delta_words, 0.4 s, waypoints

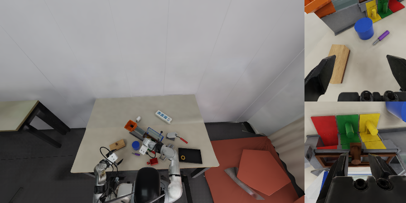R -53 1003 397, 4 93 36, -84 -16 52, 31. L -279 961 289, 47 57 68, 61 34 -71, 82. Camera 1093, -2 76 65, 100 3 0

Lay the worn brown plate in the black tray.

R right 1 down 4 near 1 tipright 1 close 1 L right 0
